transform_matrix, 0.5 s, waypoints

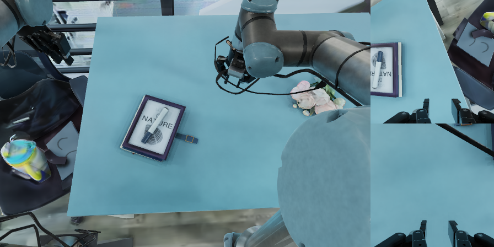R 522 -203 91, -1 0 -100, 42 91 0, 36. L 530 301 216, -8 -23 -97, 34 91 -24, 36. Camera 80 -15 756, 41 -3 -91, -4 -100 1
right matrix: -0.909 0.417 -0.008 0.522 0.417 0.909 0.002 -0.203 0.008 -0.001 -1.000 0.091; gripper: 0.036
left matrix: -0.935 0.344 -0.083 0.530 0.354 0.907 -0.230 0.301 -0.003 -0.245 -0.970 0.216; gripper: 0.036

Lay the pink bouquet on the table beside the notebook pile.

right matrix: -0.948 0.320 -0.007 0.627 0.320 0.948 0.003 -0.428 0.007 0.001 -1.000 0.086
left matrix: -0.935 0.344 -0.084 0.530 0.354 0.907 -0.230 0.301 -0.003 -0.245 -0.970 0.216
